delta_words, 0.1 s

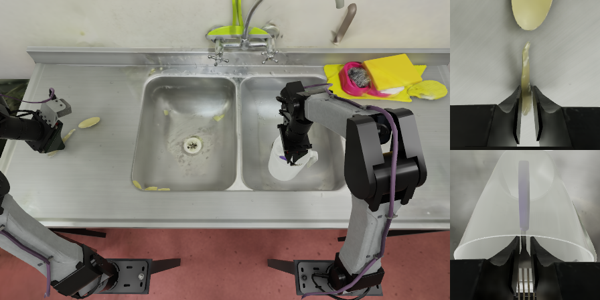R 210 742 279, 2 100 -6, 100 -2 8, 14. L -507 699 311, 27 91 33, 76 1 -65, 14. Camera 870, 0 92 38, 100 0 0

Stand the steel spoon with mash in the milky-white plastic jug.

R up 1 near 2 open 17 L right 2 down 7 near 2 tipnear 1 ccw 1 tipright 1 close 14
